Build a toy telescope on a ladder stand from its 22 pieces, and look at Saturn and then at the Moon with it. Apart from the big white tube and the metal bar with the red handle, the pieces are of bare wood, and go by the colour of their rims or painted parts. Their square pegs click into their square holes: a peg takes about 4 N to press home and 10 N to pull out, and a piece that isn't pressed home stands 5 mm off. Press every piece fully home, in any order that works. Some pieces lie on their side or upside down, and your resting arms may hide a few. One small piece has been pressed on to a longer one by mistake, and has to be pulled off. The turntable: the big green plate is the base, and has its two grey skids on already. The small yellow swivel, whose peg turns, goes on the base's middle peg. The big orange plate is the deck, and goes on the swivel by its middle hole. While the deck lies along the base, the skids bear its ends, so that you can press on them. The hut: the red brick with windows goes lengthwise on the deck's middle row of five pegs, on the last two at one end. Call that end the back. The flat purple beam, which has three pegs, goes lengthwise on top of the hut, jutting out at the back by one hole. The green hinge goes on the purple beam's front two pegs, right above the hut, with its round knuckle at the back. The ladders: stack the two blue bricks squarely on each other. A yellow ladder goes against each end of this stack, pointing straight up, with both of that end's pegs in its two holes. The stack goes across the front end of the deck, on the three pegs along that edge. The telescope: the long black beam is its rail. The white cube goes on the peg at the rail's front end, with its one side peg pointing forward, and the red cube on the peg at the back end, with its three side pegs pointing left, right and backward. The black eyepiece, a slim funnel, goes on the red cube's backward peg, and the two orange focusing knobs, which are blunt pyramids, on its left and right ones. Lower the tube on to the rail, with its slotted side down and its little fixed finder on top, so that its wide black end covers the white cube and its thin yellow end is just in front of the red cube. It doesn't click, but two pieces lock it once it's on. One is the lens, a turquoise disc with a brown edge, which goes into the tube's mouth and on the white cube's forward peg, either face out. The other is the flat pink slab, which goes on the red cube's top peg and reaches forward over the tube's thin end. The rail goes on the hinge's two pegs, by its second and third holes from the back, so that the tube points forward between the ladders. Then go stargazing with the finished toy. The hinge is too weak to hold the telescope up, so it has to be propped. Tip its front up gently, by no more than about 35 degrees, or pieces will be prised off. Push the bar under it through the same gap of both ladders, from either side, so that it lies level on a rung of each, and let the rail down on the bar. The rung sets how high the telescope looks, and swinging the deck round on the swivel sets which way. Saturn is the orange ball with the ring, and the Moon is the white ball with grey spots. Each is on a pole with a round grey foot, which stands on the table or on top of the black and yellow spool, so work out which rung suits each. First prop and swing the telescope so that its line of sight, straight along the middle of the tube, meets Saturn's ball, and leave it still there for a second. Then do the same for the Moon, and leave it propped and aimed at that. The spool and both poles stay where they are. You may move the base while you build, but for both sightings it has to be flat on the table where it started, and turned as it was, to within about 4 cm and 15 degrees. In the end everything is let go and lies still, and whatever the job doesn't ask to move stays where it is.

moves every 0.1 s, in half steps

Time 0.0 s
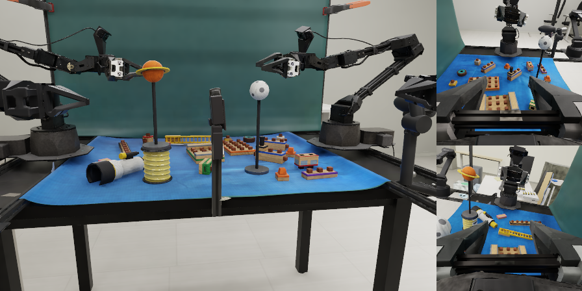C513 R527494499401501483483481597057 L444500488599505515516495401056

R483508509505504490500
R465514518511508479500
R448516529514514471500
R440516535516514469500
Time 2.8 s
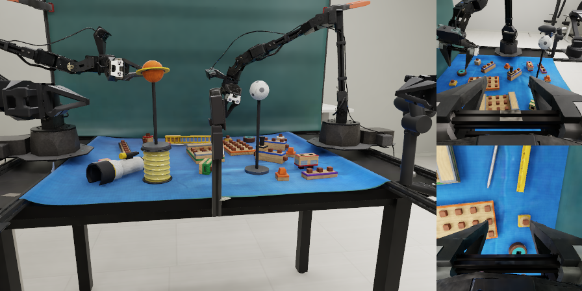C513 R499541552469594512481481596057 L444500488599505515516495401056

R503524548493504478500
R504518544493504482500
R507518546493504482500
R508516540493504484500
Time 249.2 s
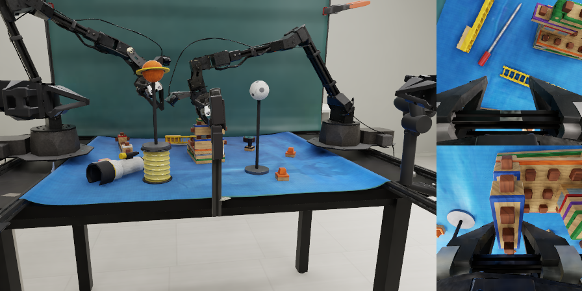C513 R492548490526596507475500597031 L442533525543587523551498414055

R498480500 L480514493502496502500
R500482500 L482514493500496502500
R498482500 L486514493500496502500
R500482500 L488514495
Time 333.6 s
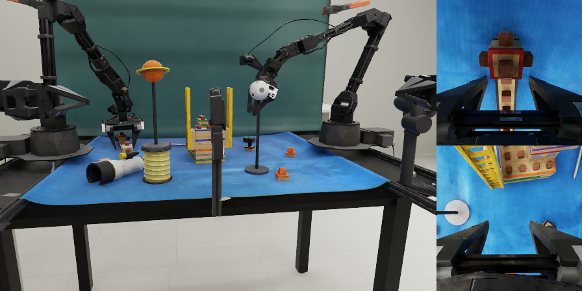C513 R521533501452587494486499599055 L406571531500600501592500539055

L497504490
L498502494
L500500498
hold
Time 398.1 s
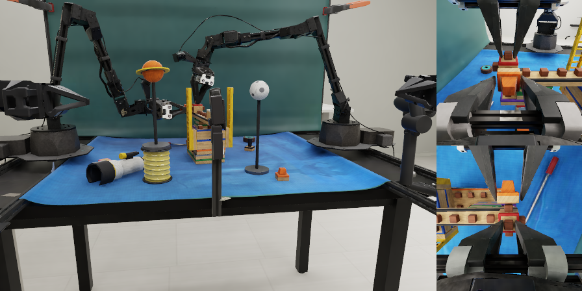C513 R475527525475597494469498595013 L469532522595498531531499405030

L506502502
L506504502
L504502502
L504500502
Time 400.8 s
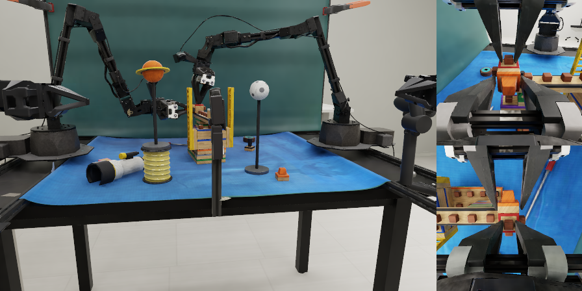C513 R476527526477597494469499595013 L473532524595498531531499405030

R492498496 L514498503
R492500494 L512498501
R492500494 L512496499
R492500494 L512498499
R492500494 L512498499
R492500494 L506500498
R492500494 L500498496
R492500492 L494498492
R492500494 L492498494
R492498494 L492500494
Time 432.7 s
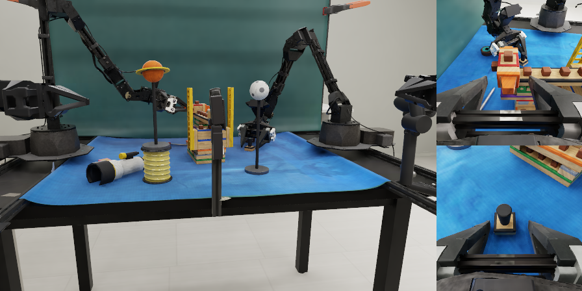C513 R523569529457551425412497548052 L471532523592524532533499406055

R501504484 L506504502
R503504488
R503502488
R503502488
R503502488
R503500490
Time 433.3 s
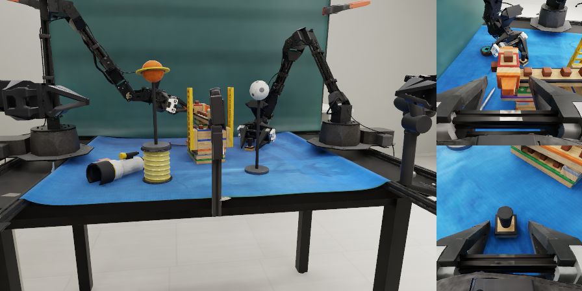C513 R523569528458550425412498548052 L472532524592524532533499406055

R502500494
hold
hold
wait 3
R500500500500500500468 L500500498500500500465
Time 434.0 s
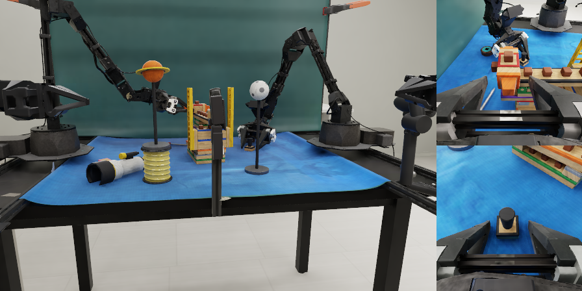C513 R524569527458550424412498548045 L472532524592524532533499406049

R500500500500500500468 L500500498500500500465
R500500498500500500481 L500500500500500500477
R500500500500500500490 L500498500500500500490
R500500500500500500490 L498500500500500500490
R500500500500500500490 L500500498500500500490
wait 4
R500480500
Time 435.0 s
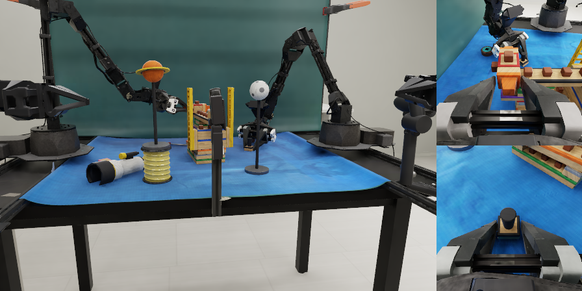C513 R524569527458550424412499548030 L472532524591524532534500406031

R500462500
R486436507496506496490
R471418516492512494490
R450408527489520489490
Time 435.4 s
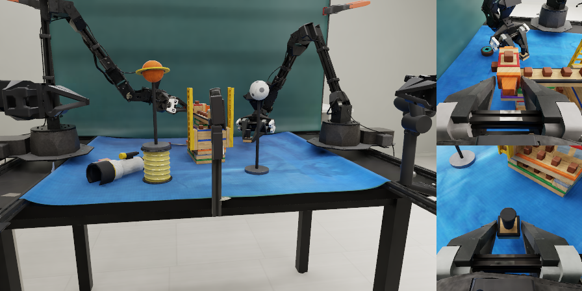C513 R521559528457549424415506552030 L472532524591524532534500406031

R432404536487526487490
R426396536483528485490
R426392532481528487490
R430384528479526487490
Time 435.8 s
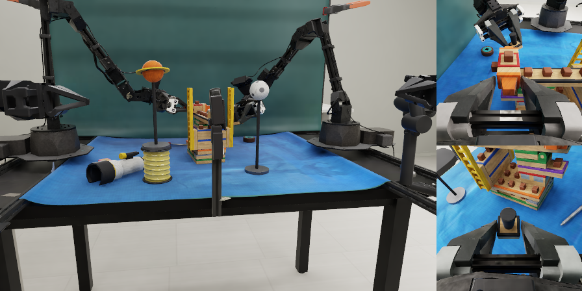C513 R510543533450546426427524564030 L472532524591524532534500406031

R434380526477524487490
R439380521477522489490
R441382515475522489490
R445394509475518489490
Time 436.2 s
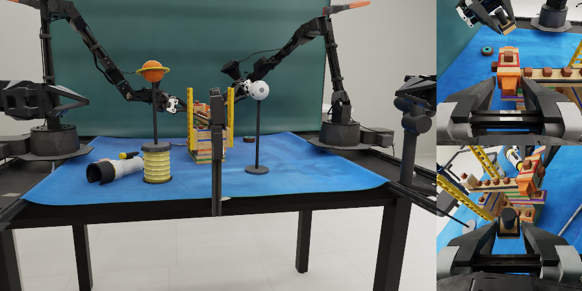C513 R501526536445539426442545568030 L472532524591524532534500406031

R450402505473516488490
R454418503471516488490
R454430503471514488490
R454446503469512488490
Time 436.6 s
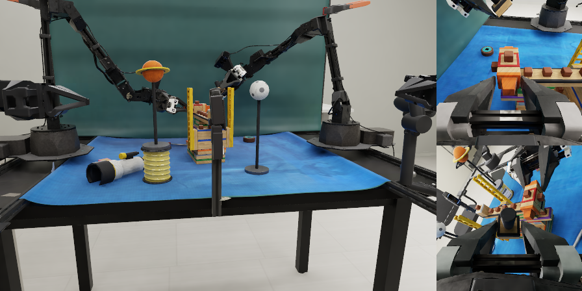C513 R493515536442531425454564562030 L472532524591524532534500406031

R454460503467512488490
R454474505467510486490
R454482503467510486490
R454492505467510484490
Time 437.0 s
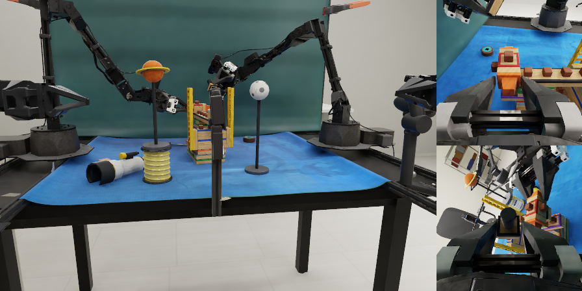C513 R487513535440521423467582548030 L472532524591524533534500406031

R454500505467510484490
R454508505467508486490
R456516508467508486490
R456524508467508484490
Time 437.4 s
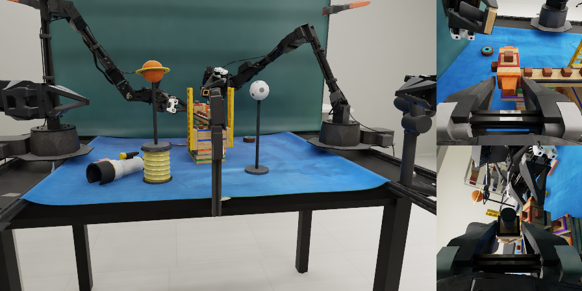C513 R480518535439512422481594529030 L472532524591524533534500406031

R456528506469510484490
R460532506473510486490
R466528506477508489490
R471520508482506493490
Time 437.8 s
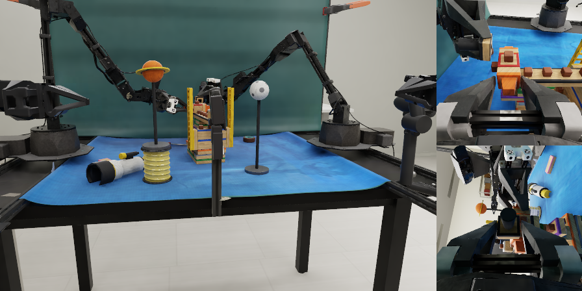C513 R475526535436506423494599512030 L472532524591524533534500406031

R476514507486506495490
R479508509490506497490
R484504505492504500490
R484500507494504500490
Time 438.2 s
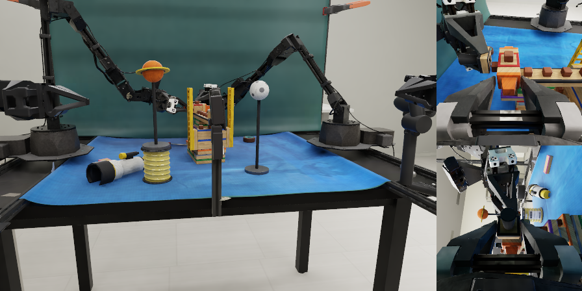C513 R473530535435503424499600505030 L472532524591524533534500406031

R484498507
R486500507496504500490
R486500505496504500490
R488496505
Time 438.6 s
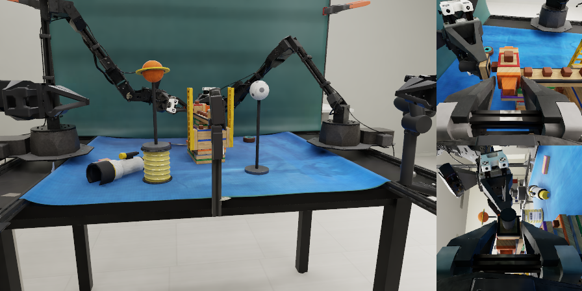C513 R471533535434502425502600501030 L472532524591524533534500406031

R490490505
R492486506
R492484508
R492484508
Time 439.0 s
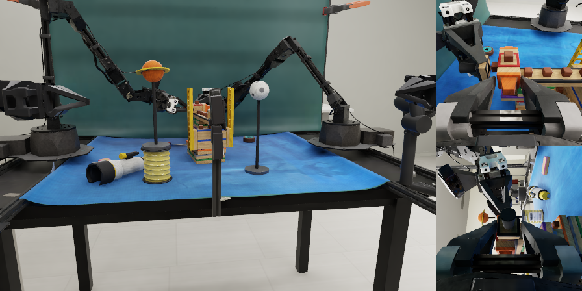C513 R471533536433502425502600501030 L472532524591524533534500406031

R494488506
R496490504
R498494502
R498494502
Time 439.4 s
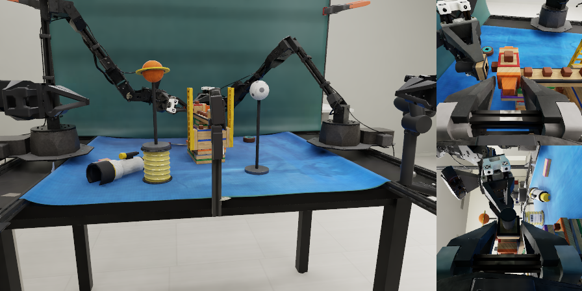C513 R470532536433501426501600501030 L472532524591524533534500406031

R500496502
hold
hold
R500496502
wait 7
R500498494500498500490
R503496486500494500490
R503498486
R503498484
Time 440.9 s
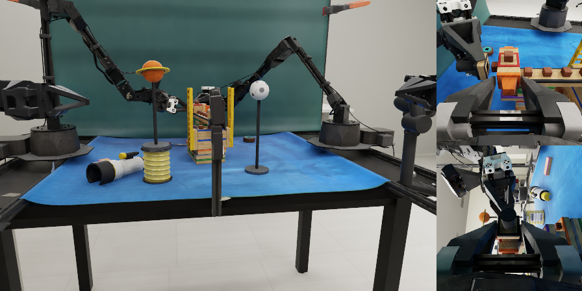C513 R470532535434501425500600501030 L472532524591524533534500406031

R503498486
R503500488
R503500488
R505500488
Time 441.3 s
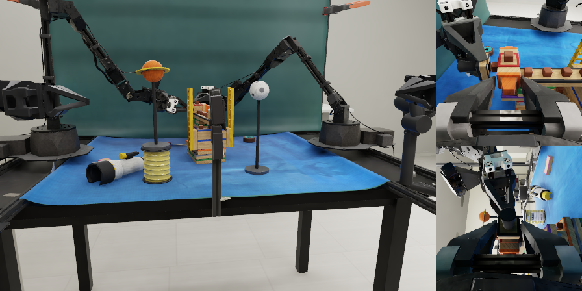C513 R470531534435501424500600501030 L472532524591524533534500406031

R505500490
R503500490
R502500492
R502502494
R502502494
R500502494
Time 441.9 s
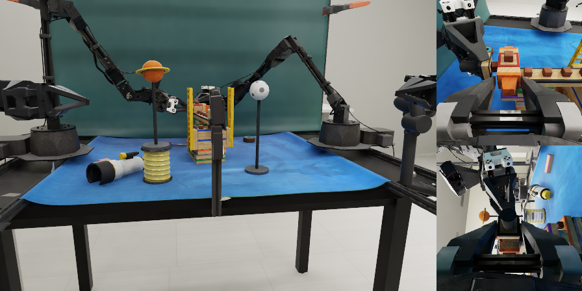C513 R471531534435501424500600501030 L472532524591524533534500406031

hold
hold
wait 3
R502500494
R503500490
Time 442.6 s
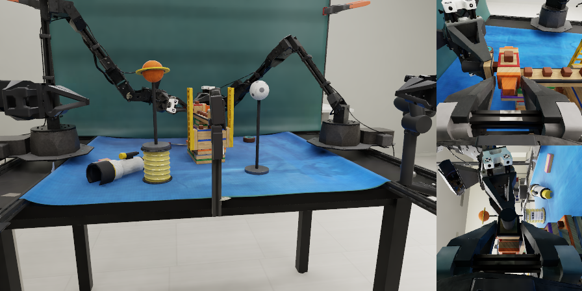C513 R471531533435501424500600501030 L472532524591524533534500406031

R502502492
hold
hold
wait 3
R502500494
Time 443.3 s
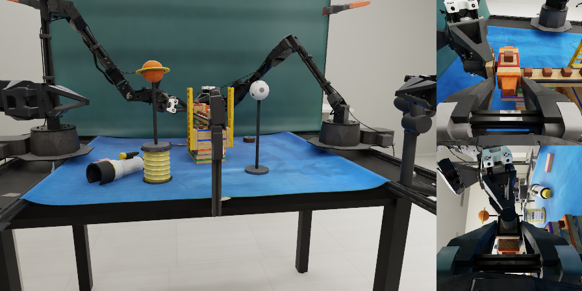C513 R471531532435501424500600501030 L472532524591524532534500406031

R503500490
R505500486
R505500484
R505502482
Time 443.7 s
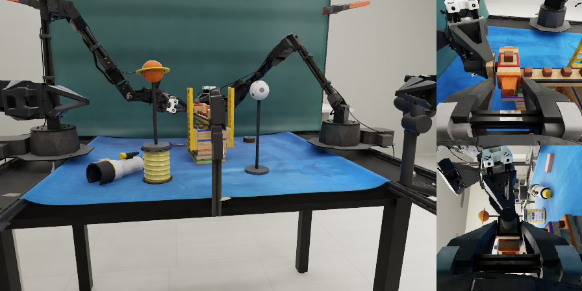C513 R472531532434501425500600501030 L472532523592524532533500406031

R505500480 L498500506
R505502480 L498500506
R507500476 L496500508
R505500478 L496500506
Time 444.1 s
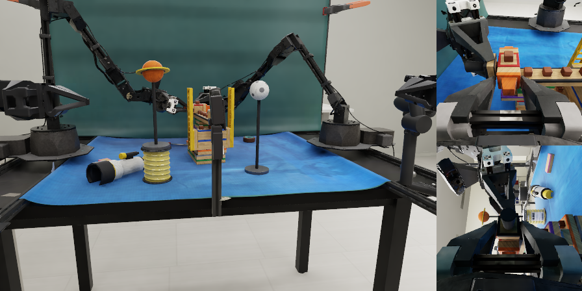C513 R472531531433501426500600501030 L472532522592524531532500405031

R505500480 L498500508
R505500484 L496500508
R503500482 L498498508
R503500482 L498500508
R503500482 L498500508
R501500490 L498500506
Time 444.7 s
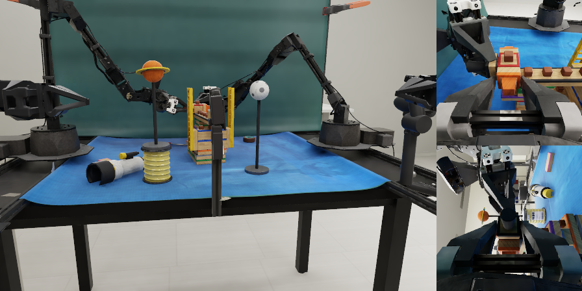C513 R472531530433501426500600502030 L472532522592524531532500405031

R498500500 L498500506
R496500508 L498500506
R495500510 L498500506
R495502510 L498500506
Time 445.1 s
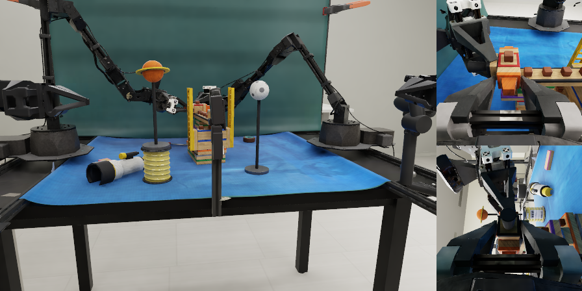C513 R472531530435503424501600503030 L472532522592524531532500405031

R495500510 L498500504
R495500510 L498500506
R495502510 L498500504
R495500510 L498498506
R495502510 L498500504
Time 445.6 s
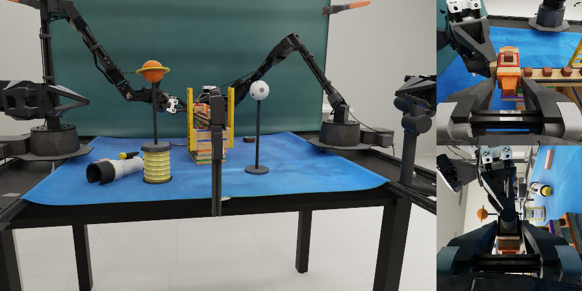C513 R472531530435502424501600503030 L472532522592524531532500405031

R496500508 L498502504
R498500508
R498500506
R498500506
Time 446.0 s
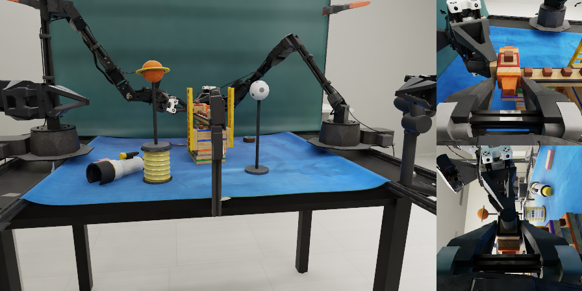C513 R472531530435502424500600502030 L472532523592524532533500406031

R498502504
R498500504
hold
hold
hold
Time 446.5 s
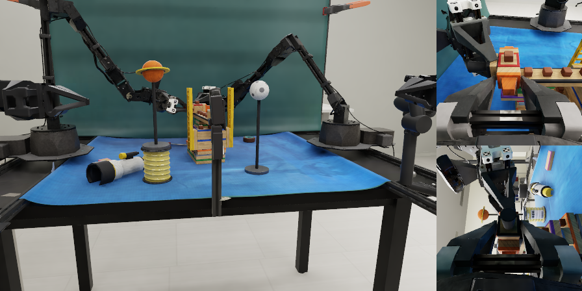C513 R472531531435501424500600502030 L472532523592524532533500406031

R500500502500502500514 L502500498500500500514
R500500502500502500513 L502500498500500500513
R500502500500500500509 L502500496500502500509
R502504500 L505498488
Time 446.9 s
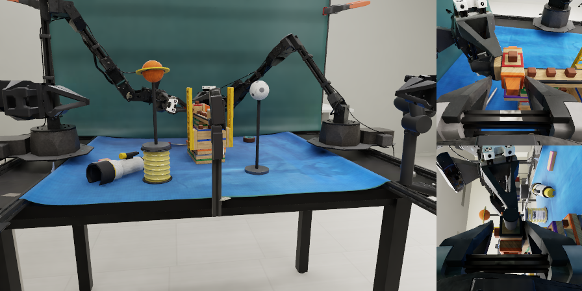C513 R471531530435500424500600501042 L471533525591524534535499406042

R504506504 L507498486
R502504504 L505498488
R515504519 L493494486
R528504536 L479492485
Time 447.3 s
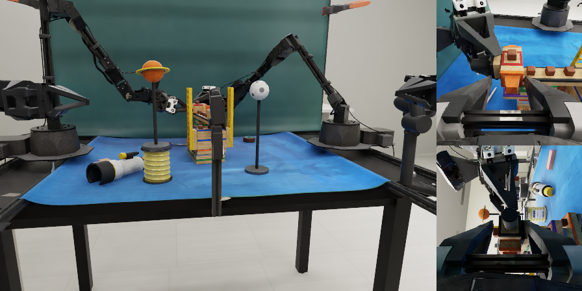C513 R472531531436501424500600501042 L471533524591525533534499406042

R542500542504498496500 L469488482
R548500541506496494500 L465488484
R551492519515490487514 L463494486506500506500
R550484497523484481514 L461502488511500515500
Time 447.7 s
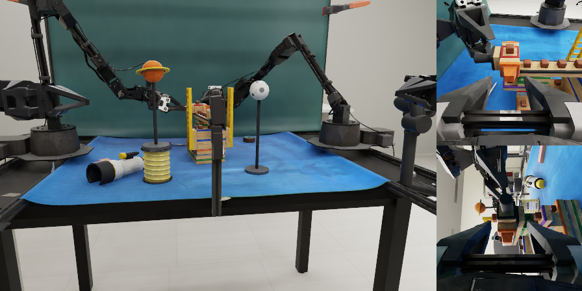C513 R480532536439509421505600507052 L465531522591526533533502406042

R549484487529484480508 L464512492517502527514
R549490485531484478500 L468520494520502533514
R551494489533486476500 L470528492522506537508
R550496495535488476500 L474526491522508537500
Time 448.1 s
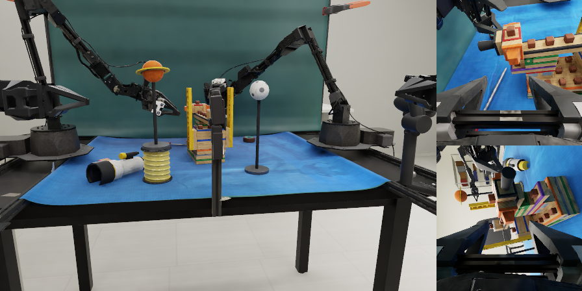C513 R488530534450532419518595527056 L459535522585539536530521407055

R548498499537492476500 L475528485518510539500
R548500499537492476500 L477528479518512539500
R548504497537494478500 L477526477516514539500
R546508495539496480500 L475524475514516539500
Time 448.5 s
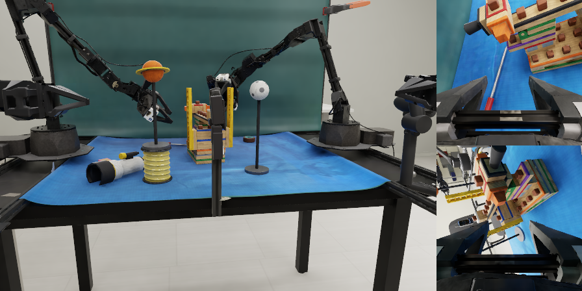C513 R496530534460556427529583548056 L453541520575556536516538409055

R546510497539500480500 L475520475512518537500
R546512499541500482500 L477514475512520537500
R546516503543502484500 L479512475510524535500
R548518503543502486500 L481510473512526533500
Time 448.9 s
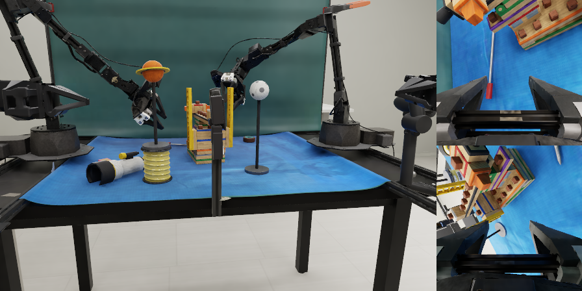C513 R504532534467576444537565566056 L447545516564570532495546411055

R546516505543504490500 L481512473508528533500
R546516505542502492500 L485508473506528530500
R530514506528502496500 L493502480501518518500
R528512506526500497500 L497500480501518514500
